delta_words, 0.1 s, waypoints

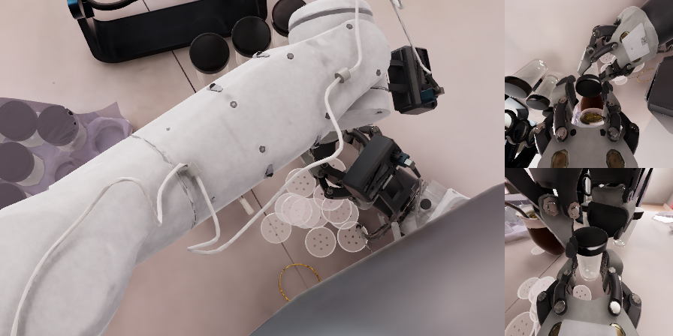R 69 929 190, -80 6 59, 59 0 81, 42. L 70 885 188, 0 100 0, 16 0 -99, 45. Camera 978, 0 99 15, 100 0 0

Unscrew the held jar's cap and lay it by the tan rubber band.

R right 0 tipaway 0 close 16 L left 1 ccw 22 close 16
